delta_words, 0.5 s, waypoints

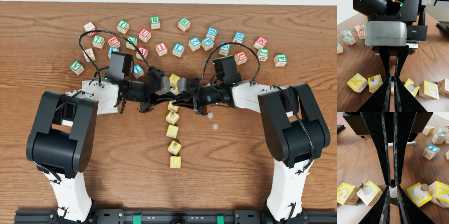R 37 832 333, -90 43 -3, -2 1 100, 14. L 22 798 334, 91 41 3, 4 -3 -100, 7. Camera 877, 2 94 34, 100 -2 0

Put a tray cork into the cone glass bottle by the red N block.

R tipaway 0 close 4 L right 1 down 7 near 1 tipnear 1 close 2
